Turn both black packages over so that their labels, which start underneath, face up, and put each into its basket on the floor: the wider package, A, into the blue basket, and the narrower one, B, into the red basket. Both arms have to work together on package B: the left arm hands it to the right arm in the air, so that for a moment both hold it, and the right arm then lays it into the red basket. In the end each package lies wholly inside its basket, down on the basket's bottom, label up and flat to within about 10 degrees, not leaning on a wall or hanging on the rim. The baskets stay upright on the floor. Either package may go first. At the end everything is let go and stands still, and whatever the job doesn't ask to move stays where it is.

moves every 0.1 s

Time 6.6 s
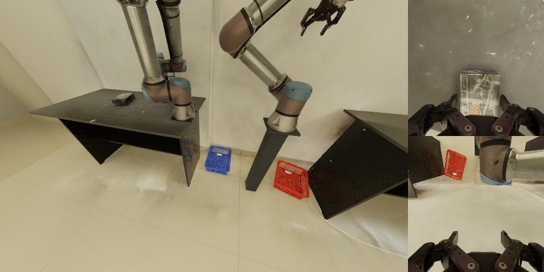C538 R645493457512588546403502523088 L421593500499599516400500493088

L500518500
L500511500
L500506500
L500502500500500500460
L500499500500500500460
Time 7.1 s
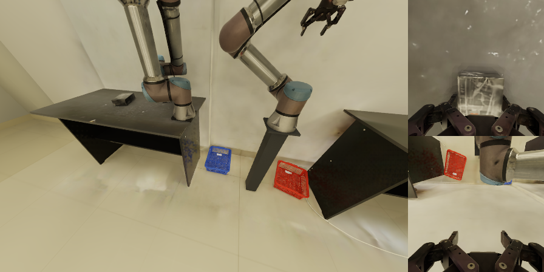C538 R645493457512588546403502523088 L421597500499599516400500493088

L500498500500500500460
L500497500
L500497500500500500460
L500498500499500500460
L500498501500500500460
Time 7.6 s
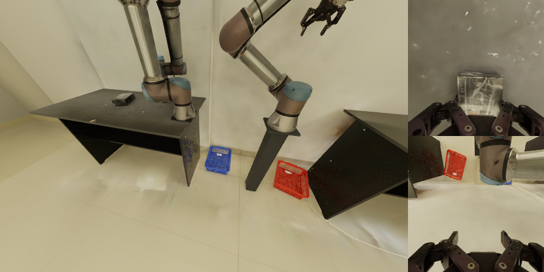C538 R645493457512588546403502523088 L421596499499599515400500493073

L500498501500500500460
L500498501
hold
hold
hold
